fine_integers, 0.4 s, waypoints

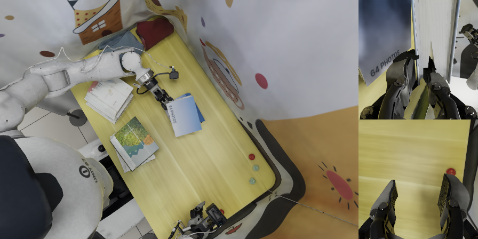R 336 -323 164, 66 13 -74, 13 -99 -6, 61. L 436 110 93, 15 -93 -34, -14 -36 92, 6. Camera 348 -95 1086, 9 13 -99, 84 -54 0
33572,-32344,16360,-28337,-1498,-10795,6125,43568,11011,9292,19258,-356,2435,602

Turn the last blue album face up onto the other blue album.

33577,-32344,16358,-28334,-1516,-10809,6008,43499,11081,7987,19209,-85,2397,0
